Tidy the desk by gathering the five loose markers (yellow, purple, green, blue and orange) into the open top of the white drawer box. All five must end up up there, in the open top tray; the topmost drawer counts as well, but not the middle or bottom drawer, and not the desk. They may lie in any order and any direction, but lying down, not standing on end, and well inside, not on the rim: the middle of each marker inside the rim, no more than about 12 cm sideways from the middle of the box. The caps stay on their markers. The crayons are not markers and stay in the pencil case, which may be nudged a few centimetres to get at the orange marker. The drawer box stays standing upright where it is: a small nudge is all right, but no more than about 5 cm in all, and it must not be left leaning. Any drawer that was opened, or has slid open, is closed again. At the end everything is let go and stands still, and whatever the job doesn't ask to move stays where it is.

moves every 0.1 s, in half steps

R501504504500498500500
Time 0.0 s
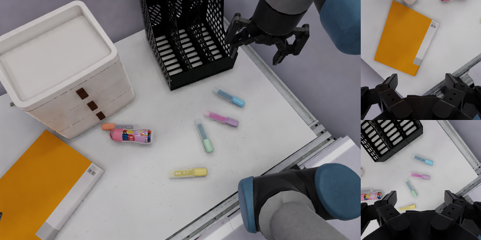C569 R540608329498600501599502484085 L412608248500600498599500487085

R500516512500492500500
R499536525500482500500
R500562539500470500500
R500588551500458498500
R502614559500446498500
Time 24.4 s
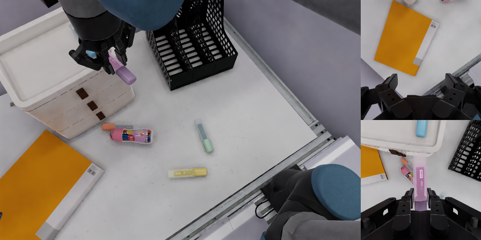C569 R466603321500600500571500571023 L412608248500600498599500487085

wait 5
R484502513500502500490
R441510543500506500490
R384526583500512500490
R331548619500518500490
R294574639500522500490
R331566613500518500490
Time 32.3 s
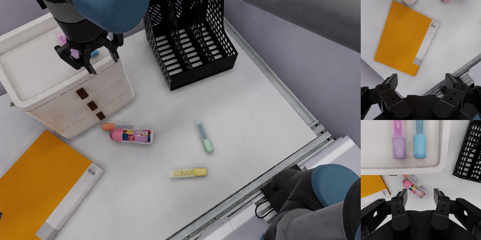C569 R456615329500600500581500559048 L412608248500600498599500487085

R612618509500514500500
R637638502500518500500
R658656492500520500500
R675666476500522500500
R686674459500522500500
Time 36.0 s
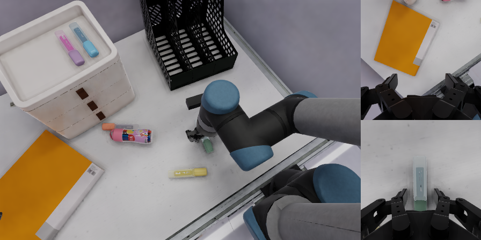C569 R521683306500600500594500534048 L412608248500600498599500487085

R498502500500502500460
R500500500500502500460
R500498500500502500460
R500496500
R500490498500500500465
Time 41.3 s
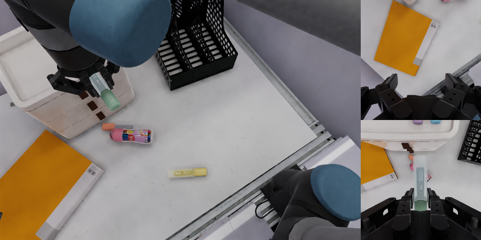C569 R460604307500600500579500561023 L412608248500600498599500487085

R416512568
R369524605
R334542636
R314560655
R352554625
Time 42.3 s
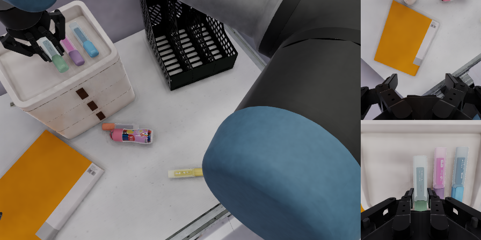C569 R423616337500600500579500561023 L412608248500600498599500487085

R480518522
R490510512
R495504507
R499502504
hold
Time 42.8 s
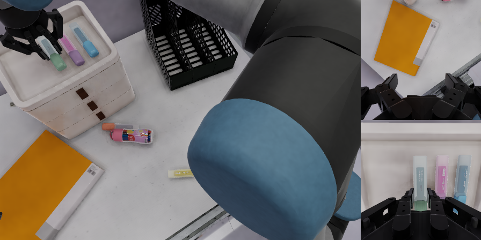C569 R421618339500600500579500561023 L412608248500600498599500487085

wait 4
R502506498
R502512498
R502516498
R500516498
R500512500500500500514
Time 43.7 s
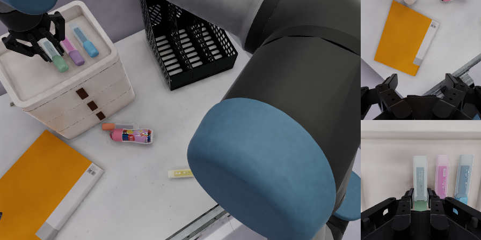C569 R422620339500600500579500561023 L412608248500600498599500487085

R500508500500500500511
R500504500500500500511
R500502500500500500511
R500502500500500500507
hold
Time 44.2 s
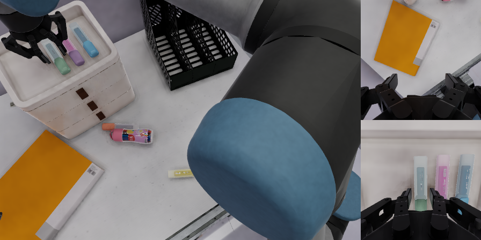C569 R422621339500600500579500561034 L412608248500600498599500487085

R498496500
R498490500
R500480500
R500470500
R507470493500500500514
R516470487500500500514
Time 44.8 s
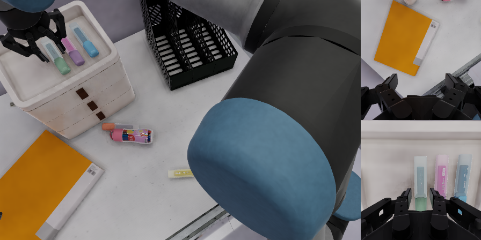C569 R422619339500600500579500561034 L412608248500600498599500487085

R524476479500500500514
R531480473500500500514
R534486468
R536490468
R536492468
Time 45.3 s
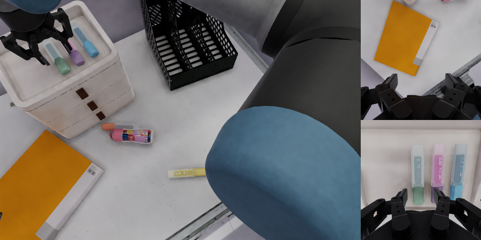C569 R426617336501600499579500561048 L412608248500600498599500487085

R534492468
R534492468
R532492469
R529492472
R527492474
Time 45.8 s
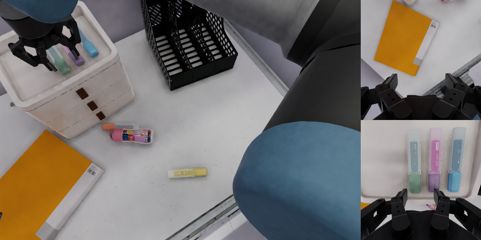C569 R431617332501600499579500561048 L412608248500600498599500487085

R523492475
R522494477
R517494482
R518486480
R520478479
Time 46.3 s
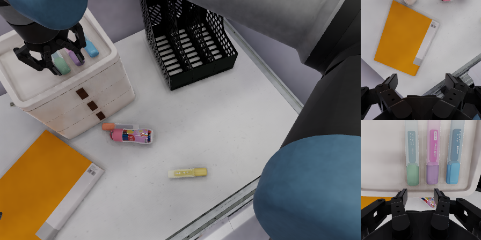C569 R435616329501600499579500561048 L412608248500600498599500487085

R524472477
R527468474
R524470477
R518478480
R511484485
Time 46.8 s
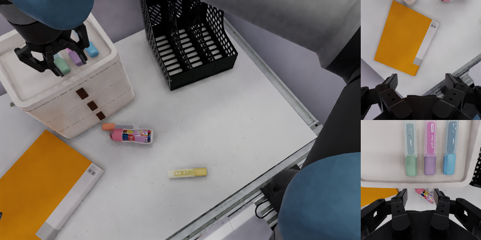C569 R438613326501600500579500561048 L412608248500600498599500487085

R506488491
R503492493
R503494495
R501494496
R501494496
R501496496
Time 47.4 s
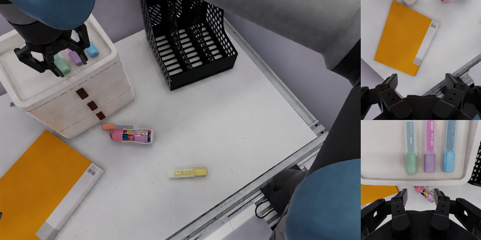C569 R439612325500600500579500561048 L412608248500600498599500487085

hold
hold
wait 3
R502506500
R511516494500494500500
R524534487500486500500
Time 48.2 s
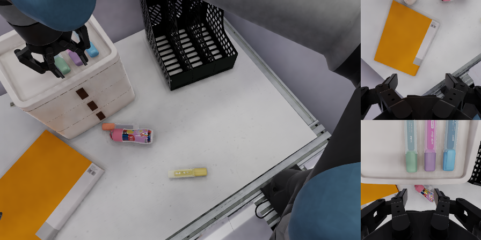C569 R439613324501600500579500561048 L412608248500600498599500487085

R542554475500476502500
R562576463500466502500
R583598448500458502500
R605618433500450500500
R624636419500444500500
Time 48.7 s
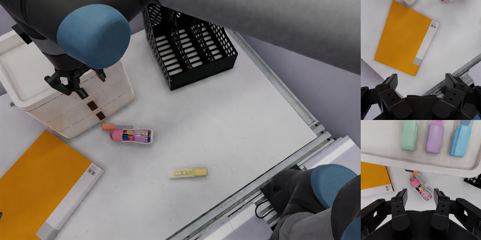C569 R449624318500600500567500574048 L412608248500600498599500487085

R644648407500438500500
R660658395500434500500
R674662384500432502500
R636624408500448502500
R643624403500448502500
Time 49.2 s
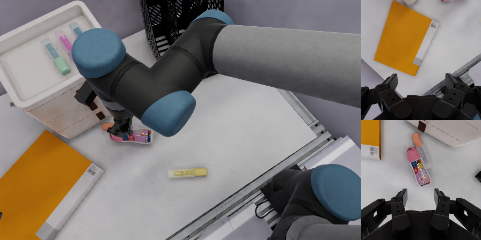C569 R472647303500600500540500592048 L412608248500600498599500487085

R647622400500448502500
R659628389500444500500
R664626386500444500500
R660618387500448500500
R644604399500454500500
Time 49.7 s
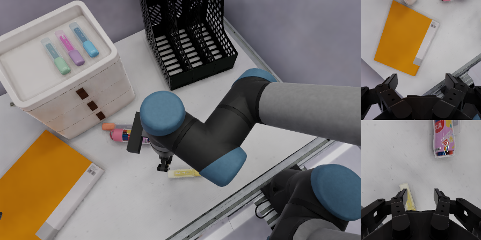C569 R495665286500600500513500599048 L412608248500600498599500487085

R621584416500462500500
R589562437500472500500
R557540460500482502500
R532522479500490502500
R516510490
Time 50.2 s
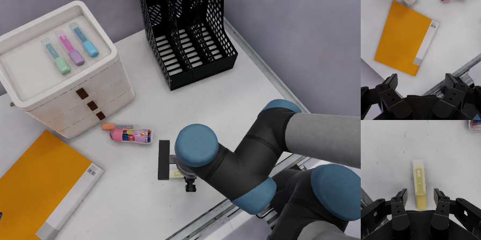C569 R508674277500600500499500600048 L412608248500600498599500487085

R507504496
hold
hold
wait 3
R500512502500496500500
R500524502500492500500
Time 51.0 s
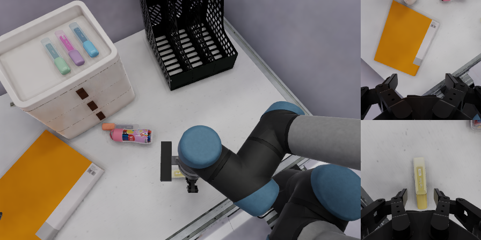C569 R508675277499600500498500600048 L412608248500600498599500487085

R500534502500490498500
R502540500500488498500
R502534500500490498500
R502532500500494498500
R502532500
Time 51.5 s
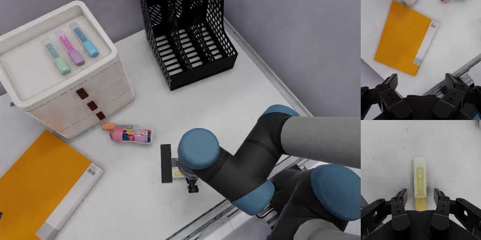C569 R508679277500600500493500600048 L412608248500600498599500487085

R502528500
R502526500
R502524500
R502516500
R502510500
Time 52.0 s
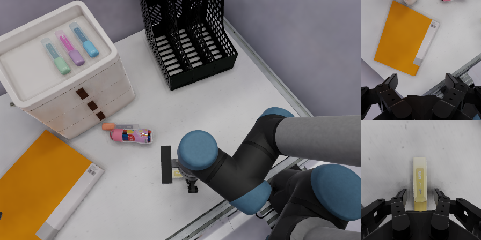C569 R508683277500600500493500600048 L412608248500600498599500487085

R504506499500500500460
R504502499500500500460
R504500499500500500460
R502498498
R500492498500500498465
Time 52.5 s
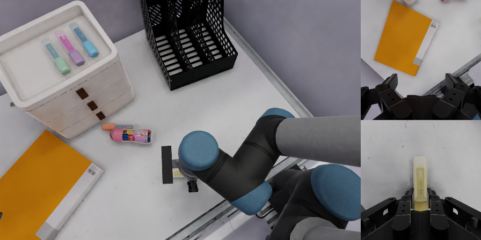C569 R508683277499600500493500600023 L412608248500600498599500487085

R500488498500500498477
R500482500500500498477
R500478500502500500477
R500468500
R500462500
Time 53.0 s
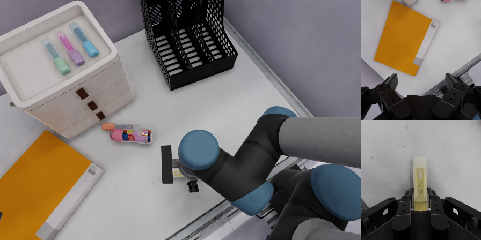C569 R508680277500600500493500600023 L412608248500600498599500487085

R500468500
R498476500
R498486500
R498492500
R498496500
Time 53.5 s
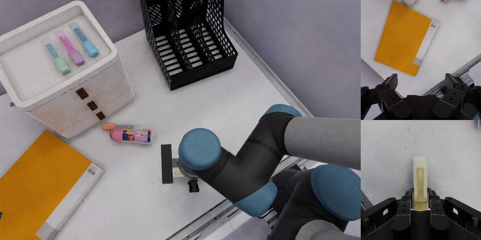C569 R509677277500600500493500600023 L412608248500600498599500487085

hold
hold
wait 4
R495496503
R480484512498508500490
R457466527498516500490
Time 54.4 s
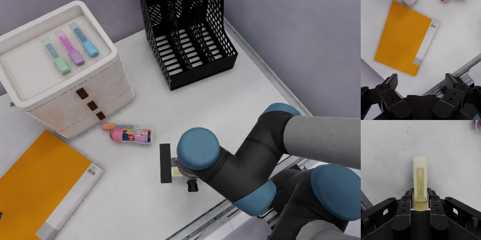C569 R507676278500600500494499600023 L412608248500600498599500487085

R427444542498528500490
R398420558498540500490
R371394568500550498490
R352370574500558498490
R338346576500566498490
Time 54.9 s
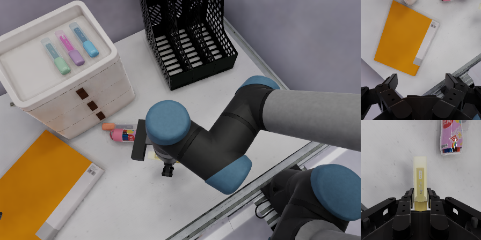C569 R492663286500600500515500599023 L412608248500600498599500487085

R333328573500570500490
R332312567500574500490
R338302558500576500490
R348298546498576500490
R364300534498574500490
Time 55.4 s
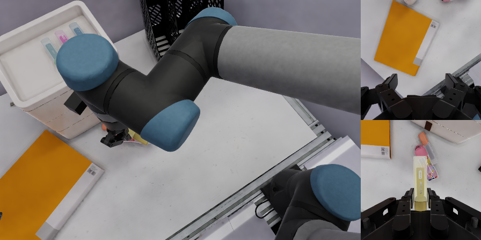C569 R467635296500600500551500586023 L412608248500600498599500487085

R381310525498570500490
R399326515498564500490
R418348509500556498490
R437376503500546498490
R457410501500532498490
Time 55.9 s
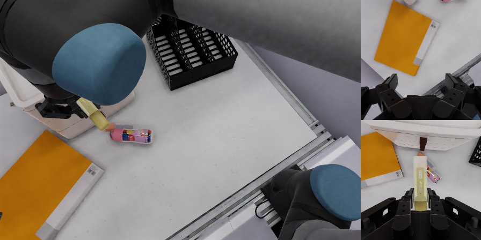C569 R452609299500600500575500566023 L412608248500600498599500487085

R473444499500520498490
R484470499500512500490
R492488500500506500490
R496498501
hold
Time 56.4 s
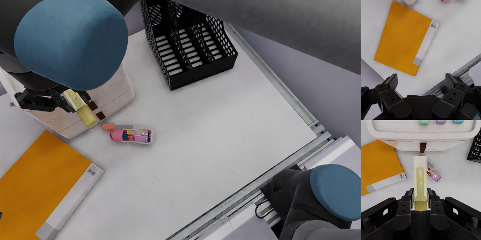C569 R450603299500600501580500561023 L412608248500600498599500487085

R498504500
R498504500
hold
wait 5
R489500508
R460502533
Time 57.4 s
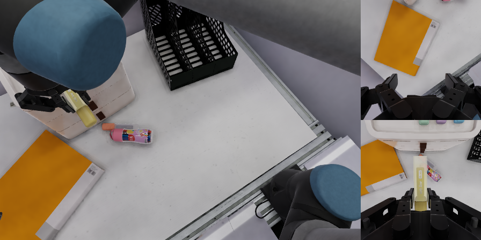C569 R449604299500600500580500560023 L412608248500600498599500487085

R419510570
R376524610
R342542643
R326562665
R329576668
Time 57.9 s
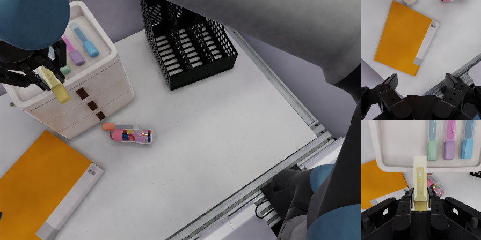C569 R430608315500600501580500561023 L412608248500600498599500487085

R350582654
R386572622
R427552582
R459534549
R481518526
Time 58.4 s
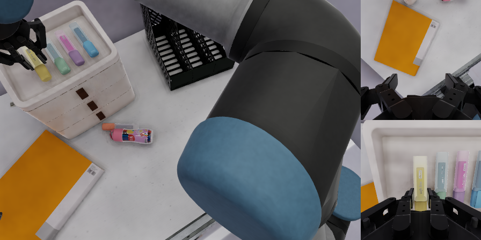C569 R414617331500600501580500561023 L412608248500600498599500487085

R493510514
R498506509
R501504506
R501502504
hold
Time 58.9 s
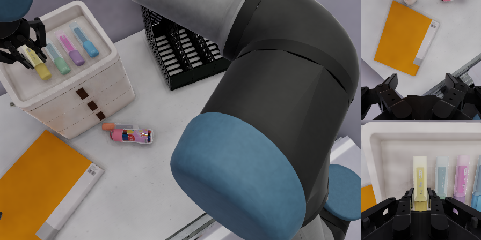C569 R413618333500600500580500561023 L412608248500600498599500487085

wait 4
R500506498
R500514498
R500518498
R500520498
R500516498500500500514
R500512498500500500511
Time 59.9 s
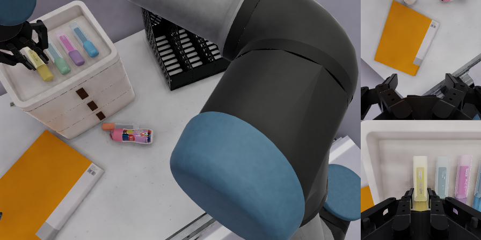C569 R413620333500600500580500561023 L412608248500600498599500487085

R500508498500500500511
R500506498500500500511
R500506500500500500507
hold
R500496500
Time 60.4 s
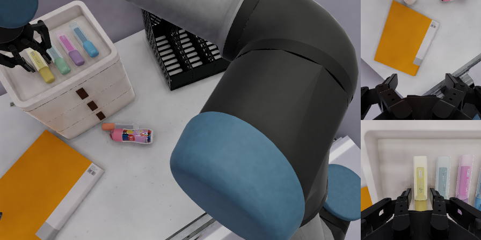C569 R413621333500600500580500561034 L412608248500600498599500487085

R500488500
R500478500
R500468500
R500460500500500500514
R500454500500500500514
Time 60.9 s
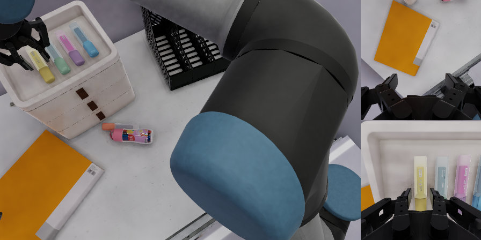C569 R413618333500600500580500561034 L412608248500600498599500487085

R500462500500500500514
R500470500500500500514
R500480500
R500488500
R500492500
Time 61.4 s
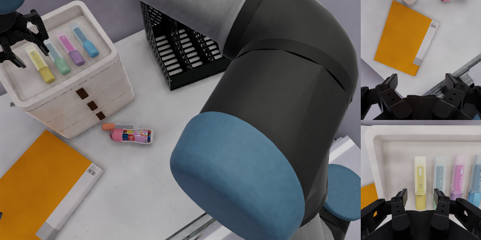C569 R414615333500600500580500561048 L412608248500600498599500487085

R500494500
R500494500
R500496500
hold
hold
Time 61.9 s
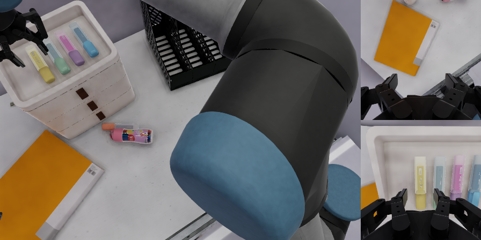C569 R413614333500600500580500561048 L412608248500600498599500487085

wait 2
R504500497500498500500
R515496493498492502500
R532492485499482504500
R554488475499468506500
R579486465500456510500
R600486453502446512500
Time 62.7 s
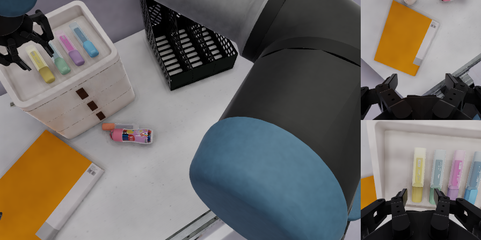C569 R419614330498600499572502569048 L412608248500600498599500487085

R622492440503438514500
R640500428505430515500
R653510419507426515500
R661520411507424515500
R664532405509424514500
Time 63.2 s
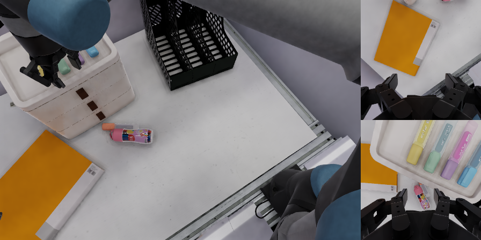C569 R439614319491600500543504590048 L412608248500600498599500487085

R660540404509428514500
R650546408511432514500
R634548415511440512500
R612544428508450511500
R583536446508464509500
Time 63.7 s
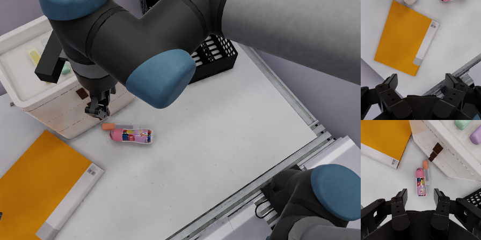C569 R460621306485599500510502599048 L412608248500600498599500487085

R554524464505476505500
R532514479503488504500
R518506490500494502500
R509502496
R506500499
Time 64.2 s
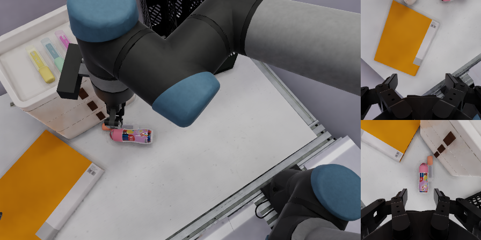C569 R465623303483599500503500600048 L412608248500600498599500487085

hold
hold
hold
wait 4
R495514507
R484548522
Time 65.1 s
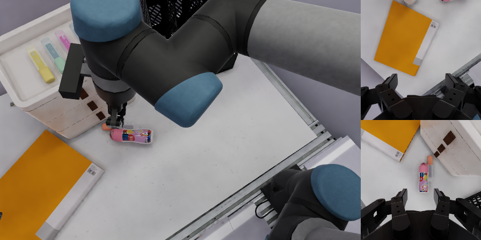C569 R465623303483598500503500600048 L412608248500600498599500487085

R474598544
R468654564
R469702576
R475730579
R486736570
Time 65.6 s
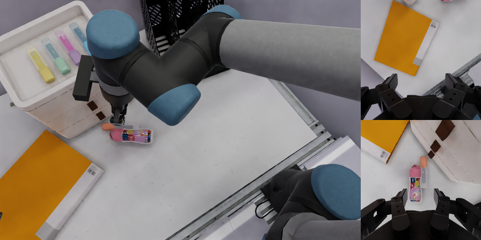C569 R461645312483598500503500600048 L412608248500600498599500487085

R498718558500498500500
R504672540
R507618525
R507572513
R505540505
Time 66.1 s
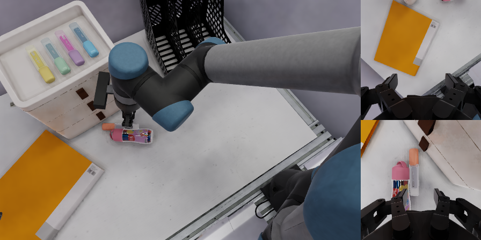C569 R461668318482598501502500600048 L412608248500600498599500487085

R502522502
R502514500
R502508500
R502504500
hold
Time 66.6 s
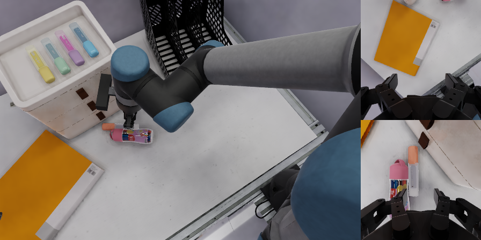C569 R461671319482598500502500600048 L412608248500600498599500487085

hold
hold
hold
R500510498500500500490
R498520498500500500490
R498532498500500500490
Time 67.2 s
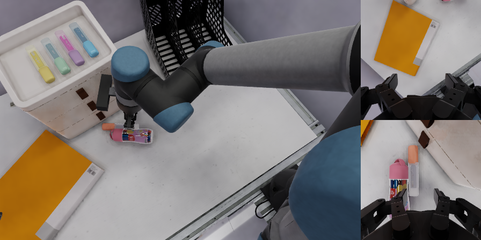C569 R461672319483598500502500600044 L412608248500600498599500487085

R498540500
R500542498
R500542498
R499532494
R498522490
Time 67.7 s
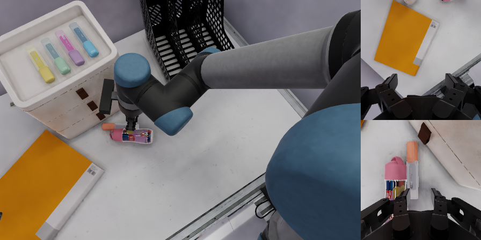C569 R461677318483598500502500600038 L412608248500600498599500487085

R499514486
R498510482
R498506482
R498506480
R499508484
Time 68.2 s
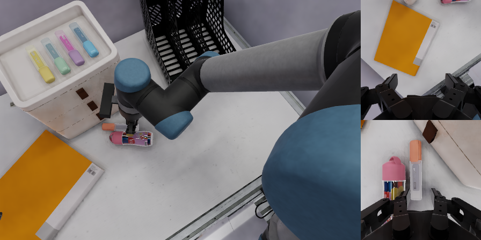C569 R461679316483598500502501600038 L412608248500600498599500487085

R500512488
R498518492
R499522496
R500524498
R500526498
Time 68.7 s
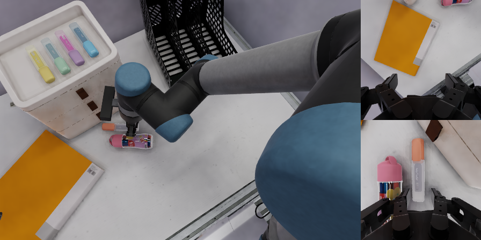C569 R461681315483598500502501600038 L412608248500600498599500487085

R500520498
R500514498
R499508496502500500462
R499504496502500500462
R501500494500500500462
